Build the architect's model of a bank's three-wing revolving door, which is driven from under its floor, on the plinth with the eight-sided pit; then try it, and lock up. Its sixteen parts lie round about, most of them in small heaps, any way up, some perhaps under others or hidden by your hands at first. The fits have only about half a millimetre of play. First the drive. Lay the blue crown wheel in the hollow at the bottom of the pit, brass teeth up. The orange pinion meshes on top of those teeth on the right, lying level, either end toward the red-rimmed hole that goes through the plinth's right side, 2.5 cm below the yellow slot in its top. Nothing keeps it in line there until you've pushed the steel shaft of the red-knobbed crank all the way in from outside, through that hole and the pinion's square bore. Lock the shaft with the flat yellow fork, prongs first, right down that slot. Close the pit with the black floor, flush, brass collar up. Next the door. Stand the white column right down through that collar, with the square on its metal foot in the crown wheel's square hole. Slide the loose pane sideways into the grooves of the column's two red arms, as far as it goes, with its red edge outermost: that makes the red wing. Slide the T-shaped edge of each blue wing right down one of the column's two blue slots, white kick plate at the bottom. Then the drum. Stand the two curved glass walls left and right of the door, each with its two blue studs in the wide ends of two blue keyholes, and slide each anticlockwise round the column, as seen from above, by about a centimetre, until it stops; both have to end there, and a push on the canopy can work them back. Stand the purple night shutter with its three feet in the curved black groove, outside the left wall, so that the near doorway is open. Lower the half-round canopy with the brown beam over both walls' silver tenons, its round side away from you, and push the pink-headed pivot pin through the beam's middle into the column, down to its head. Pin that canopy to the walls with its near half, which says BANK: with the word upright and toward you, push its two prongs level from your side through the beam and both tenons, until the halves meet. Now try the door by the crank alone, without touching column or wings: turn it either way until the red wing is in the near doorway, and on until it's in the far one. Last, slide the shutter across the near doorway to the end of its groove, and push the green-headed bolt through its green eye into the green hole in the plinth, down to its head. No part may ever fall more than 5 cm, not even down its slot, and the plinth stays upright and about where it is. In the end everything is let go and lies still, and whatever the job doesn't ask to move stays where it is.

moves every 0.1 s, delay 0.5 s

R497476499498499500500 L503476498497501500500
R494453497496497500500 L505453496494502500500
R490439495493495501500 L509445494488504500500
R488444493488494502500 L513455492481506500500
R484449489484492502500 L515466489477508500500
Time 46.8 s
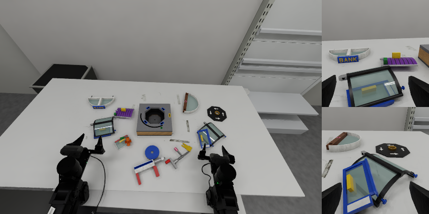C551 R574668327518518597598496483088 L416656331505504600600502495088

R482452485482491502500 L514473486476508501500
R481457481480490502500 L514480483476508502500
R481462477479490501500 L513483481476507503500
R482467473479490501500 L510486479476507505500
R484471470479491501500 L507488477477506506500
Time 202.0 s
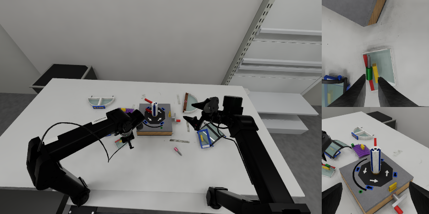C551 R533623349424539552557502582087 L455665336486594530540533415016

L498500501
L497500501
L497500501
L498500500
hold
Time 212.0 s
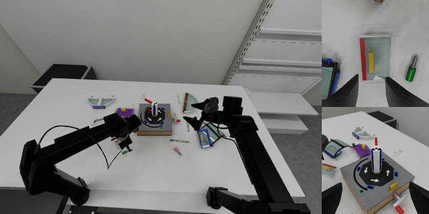C551 R532623349424539552557502582087 L449669332481594528554534423033

L501508503
L500506502
L500505501
L501504501
L501503500500499499467
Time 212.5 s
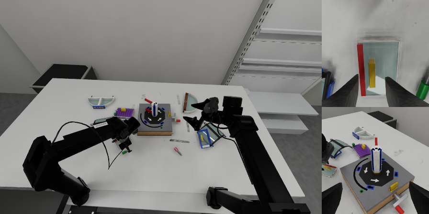C551 R532623349424539552557502582087 L447678335480594528554534423033

L501502500500499499467
L501501500500500499481
L501500500500500499494
L501500500500500499494
L501501500500500499494
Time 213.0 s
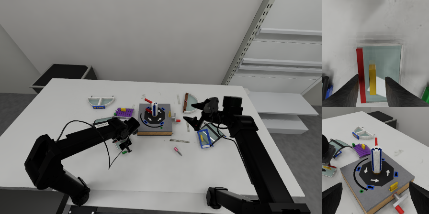C551 R532623349424539552557502582087 L446681335481594528554534423019

L501494500
L501487500
L501473499
L499464497
L498476496
L497492495
L498501496
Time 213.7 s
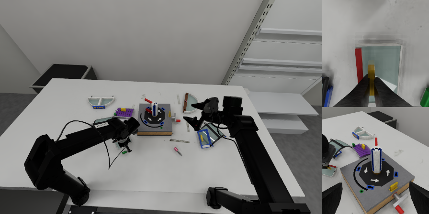C551 R532623349424539552557502582087 L447679336482594530555535424007

L499500498
hold
hold
L506494507503497494493
L511487516507494487493
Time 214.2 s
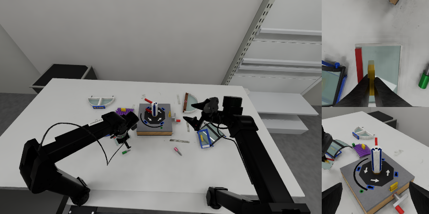C551 R532623349424539552557502582087 L447669336482594529555534424007

L515482524510493483493
L516481526511493481494
L516481527511494481493
L515479529512494481493
L515477531513494481493
L515476532513495481493
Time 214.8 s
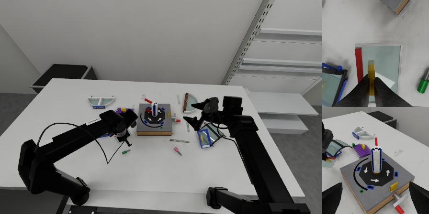C551 R532623349424539552557502582087 L450666340491594534562532429007

L515475533513496481493
L515475534514496481493
L514475536515497482493
L513475537515497482493
L508483525510498488493
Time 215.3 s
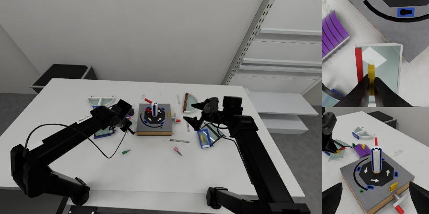C551 R532623349424539552557502582087 L456657353514586549576523440008

L508485525510499488493
L509484531513500486493
L506486525511500489493
L506487527512500488493
L507488534514500486493
